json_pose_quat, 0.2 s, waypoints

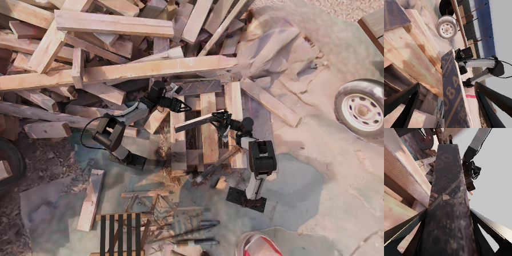R 352 -41 112, 0 100 -2, 28 2 96, 75. L 353 107 160, 17 -94 -31, -33 -35 88, 98. Camera 50 -18 1168, 20 6 -98, 31 -95 0
{"right": {"position": [0.352, -0.041, 0.112], "rotation": [0.098, -0.101, -0.708, -0.692], "gripper": 0.075}, "left": {"position": [0.353, 0.107, 0.160], "rotation": [0.565, 0.804, -0.087, 0.164], "gripper": 0.098}}

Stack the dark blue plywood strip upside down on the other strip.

{"right": {"position": [0.369, -0.040, 0.128], "rotation": [0.052, -0.039, -0.701, -0.710], "gripper": 0.034}, "left": {"position": [0.339, 0.106, 0.147], "rotation": [0.619, 0.779, -0.040, 0.090]}}
